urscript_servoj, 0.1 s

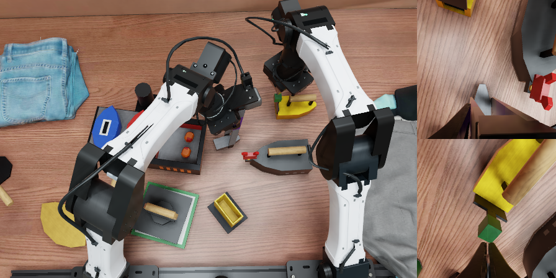R joints 11 133 125 -85 -2 65, 436 -158 115, -3 2 -100, -81 -59 2, 4. L joints -29 116 93 -51 24 37, 353 -37 119, 3 -49 -87, -95 -28 13, 26. Camera 25 31 893, 34 -1 -94, -3 -100 0
servoj([0.1886, 2.3239, 2.1903, -1.4810, -0.0371, 1.1296]) # right
rq_move(244) # right
servoj([-0.5113, 2.0189, 1.6269, -0.8895, 0.4272, 0.6544]) # left
rq_move(184) # left

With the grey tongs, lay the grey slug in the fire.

rq_move(242) # right
servoj([-0.5115, 2.0258, 1.6434, -0.8742, 0.4224, 0.6530]) # left
rq_move(186) # left
